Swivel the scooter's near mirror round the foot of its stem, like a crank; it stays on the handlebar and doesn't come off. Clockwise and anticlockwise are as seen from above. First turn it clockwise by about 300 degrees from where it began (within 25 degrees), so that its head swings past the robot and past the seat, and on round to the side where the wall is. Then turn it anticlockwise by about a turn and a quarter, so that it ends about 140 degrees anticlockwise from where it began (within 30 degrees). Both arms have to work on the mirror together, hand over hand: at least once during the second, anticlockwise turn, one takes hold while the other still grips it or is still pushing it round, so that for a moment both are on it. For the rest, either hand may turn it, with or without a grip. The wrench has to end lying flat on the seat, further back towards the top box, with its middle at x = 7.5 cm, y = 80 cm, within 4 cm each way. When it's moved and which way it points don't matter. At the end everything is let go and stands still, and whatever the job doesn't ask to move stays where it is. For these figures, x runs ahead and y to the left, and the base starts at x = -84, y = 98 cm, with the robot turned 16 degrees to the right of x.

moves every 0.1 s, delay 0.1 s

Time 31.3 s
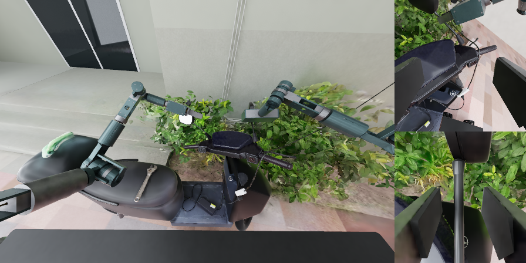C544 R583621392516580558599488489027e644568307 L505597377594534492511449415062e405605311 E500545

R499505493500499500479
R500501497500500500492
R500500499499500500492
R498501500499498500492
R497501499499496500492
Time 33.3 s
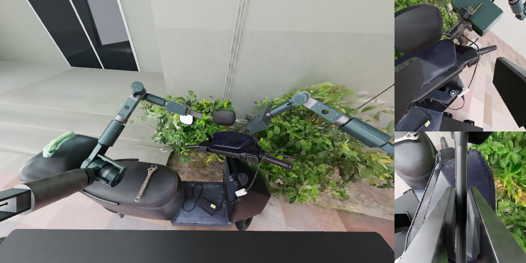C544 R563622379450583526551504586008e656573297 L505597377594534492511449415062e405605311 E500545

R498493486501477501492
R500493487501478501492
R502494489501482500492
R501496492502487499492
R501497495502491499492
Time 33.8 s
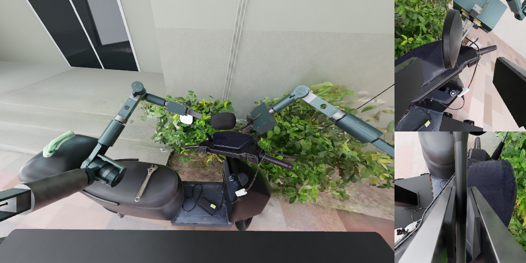C544 R562619372443582506518505598009e653574299 L505597377594534492511449415062e405605311 E500545

R501498497502495500492
R501499500502498500492
hold
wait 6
L507502499
L513504499
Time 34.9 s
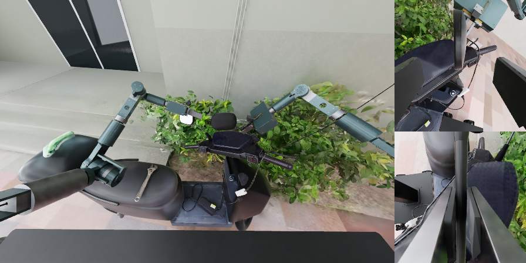C544 R562618371444583505513504599009e652573300 L506597377594534492511449415062e406605311 E500545

L523508498501501499500
L532510498e509495503
L535512497e510492505
L535514497500501500500
L532510497
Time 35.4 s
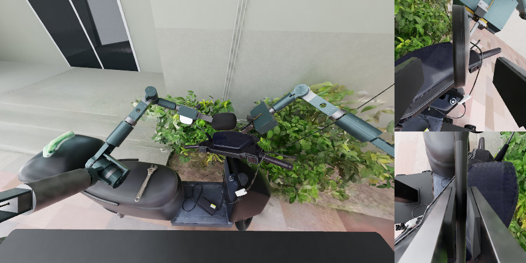C544 R562618371444583505513504599009e652573300 L520602376594533492510449414062e410604312 E500545

L527508497
L518505498500501500460e500491506
L510502498500501500460e493490508
L503504499500501501469
L501501500500500500483
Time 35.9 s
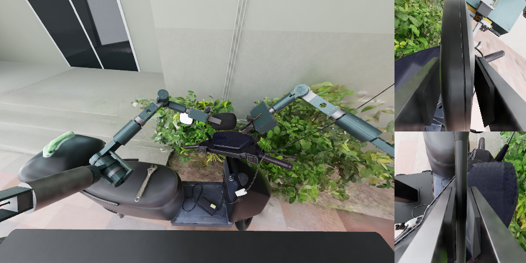C544 R562618371444583504513503599009e652573300 L530604375594532490509449414024e414601313 E500545

L501500500500500500488
L500500500500500500488
L501500500500500500488
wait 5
R501500499500499500534
R501500499500499500534
R501500500499503500517
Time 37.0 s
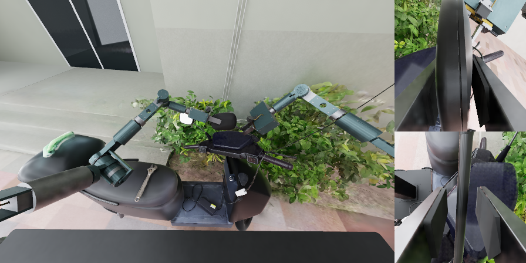C544 R562619370444583504509501600033e652573300 L530604375594532490508449414022e414601314 E500545

hold
hold
hold
R502498500
R503497499
R508488499
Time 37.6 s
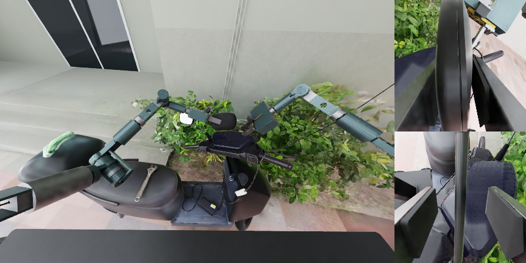C544 R563618371445583505511502599042e653573300 L530604375594532490508449414022e413601314 E500545

R514479500499501500500 L501499500e491494505
R514477505497505499460 L501496494499497502490e482498504
R512476509496508497460 L501495489498493505490
R504481513494511495480 L504491482497489506490
R497486516492514495500 L506488478496487508490
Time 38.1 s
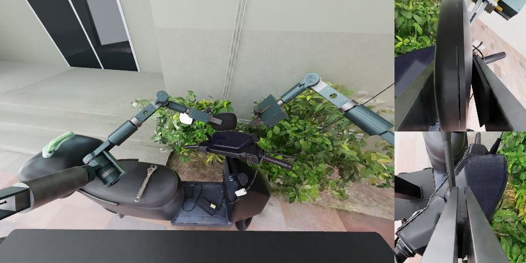C544 R569608374449586504522509597000e651567302 L530602371593538500521449417022e407600315 E500545

R491488514491514495500 L508486475495487508490
R488489513491514494500 L508485477496486508490
R485490510492514494500 L511485476496486508490
R483491508492514494500 L514485476495486508490
R481493505491514494500 L516485477495485508490
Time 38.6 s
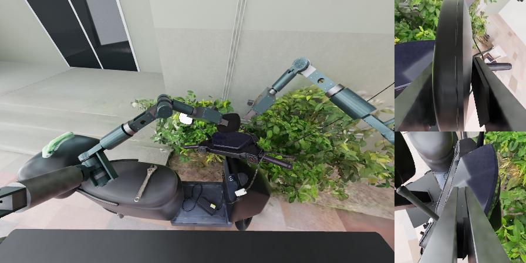C544 R563603380458591502547520586000e640560310 L534595361584551519547449429022e405599316 E500545

R479494502491514495500 L517485478496485507490e537490502
R478496500492514495500 L518486480496487507490e540489500
R479498498492514494500 L518486483496489506490
R479498496491514494500 L512490489497493503540
R479498496491514494500 L508494492498496502540
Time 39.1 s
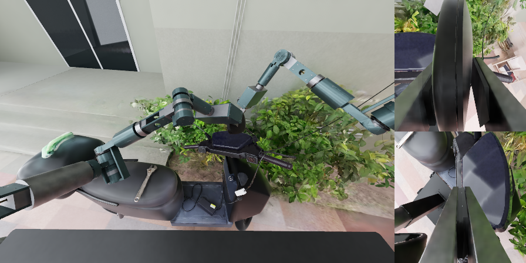C544 R553601380467594496571528565000e625555317 L542589352569563534570452447031e421592317 E500545

R480499495491513494500 L504497497500498501522
R480500494491514494500 L502498499
R484497489492513494500 L496496497
R488494485493510494500 L491492495
R498489481494507494500 L483484491
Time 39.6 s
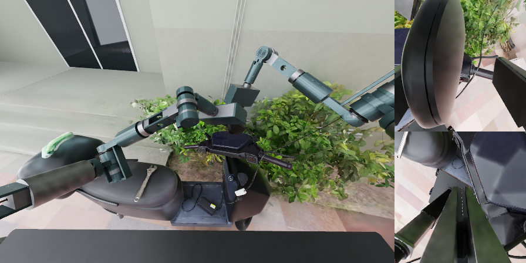C544 R543600375476596486587528540000e612551320 L542587350568565535572453449061e423590317 E500545

R506485477496506493500 L476477488500501499500
R513481474498506492500 L472479492501504498500
R521480475499506492500 L472484496502506497500
R531478475500507490500 L471493504502507496500
R539476475500509488500 L471500509502508495500
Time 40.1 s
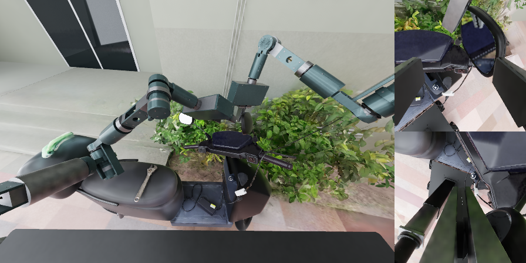C544 R550591362488598482595517527000e616546318 L529578346572562531566451443061e413591319 E500545

R545478483500510488500 L472504512502508495500
R550481489500509488500 L472506514502509495500
R554485498501508488500 L472507515502509495500
R554489506503507490500 L472508516502508495500
R551495514505504494500 L478507513501506496500
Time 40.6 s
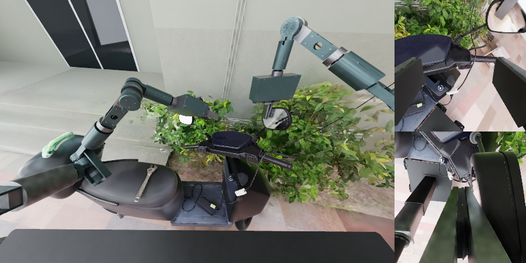C544 R575582356507598483599495512000e628539313 L514580353582553520550448431061e397599315 E500545

R550499520507501496500 L483506511501505497500
R546504528508500497500 L490503506501503499500
R542509533508500497500 L495501503
R536515539508500497500
R528518542508499498500
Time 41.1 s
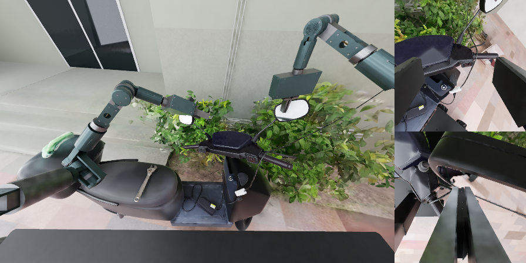C544 R600584370514599497599486509000e638537308 L508582357585550516544447427061e390602313 E500545

R518523545508499499500
R509525545508499499500
R498528546509499501500
R489529544509499504500
R479531540509499505500
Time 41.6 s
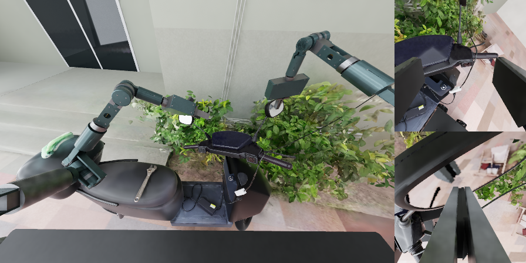C544 R606597395515598514598484507000e634542311 L508582357585550516544447427061e390602313 E500545

R472530536509499505500
R465527528508499505500
R458525523509499505500
R452522515509498505500
R449519508508498506500
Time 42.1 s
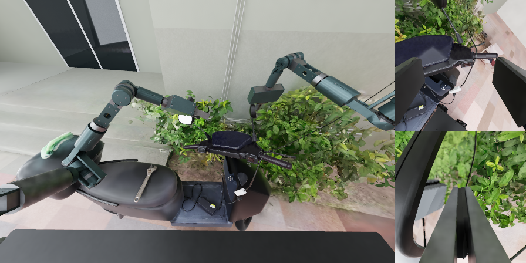C544 R590611412506595531599491507000e627551316 L508582357585550516544447427061e390602313 E500545

R450514500503497507500
R448511493499495509500
R453505487496495510500
R455501483494494511500
R464498483494494510500
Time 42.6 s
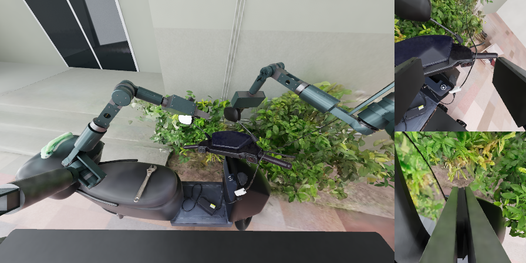C544 R564617410489594532599507514000e621557318 L508582357585550516544447427061e390602313 E500545

R472497484495496509500
R482497489497497506500
R487497491497498504500
R493498496 Le495497501
R497499499 Le494497501
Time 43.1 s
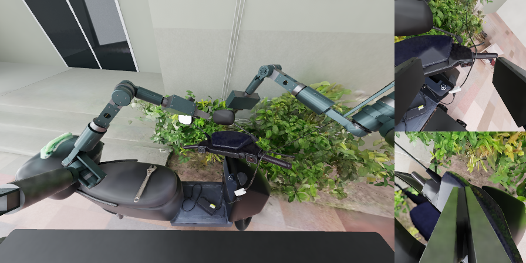C544 R553616404476594524596520519000e620560318 L508582357585549516544447427061e390602313 E500545

hold
hold
R498499500
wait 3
R503498503
R507496506
R515485503501501499500
